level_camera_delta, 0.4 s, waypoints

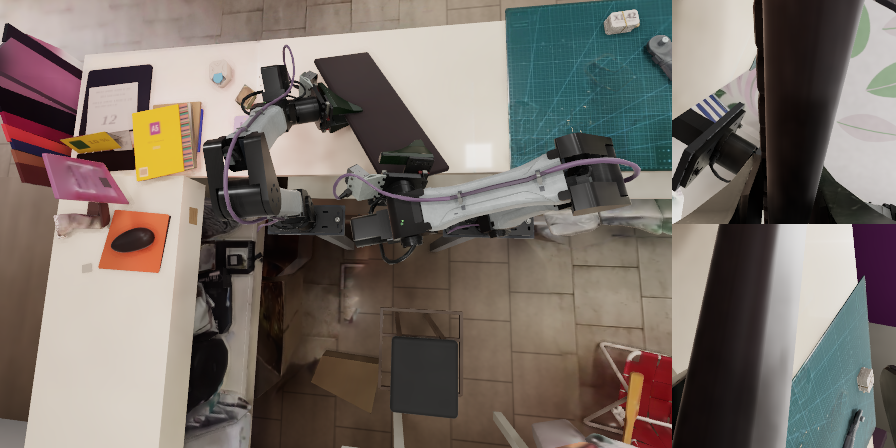R 46 709 229, -12 49 87, 25 -83 50, 86. L -76 755 369, 86 41 28, 26 -86 44, 21. Camera 856, -16 98 13, 99 16 0

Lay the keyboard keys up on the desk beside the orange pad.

R505484477502499498501 L473466506496499498479
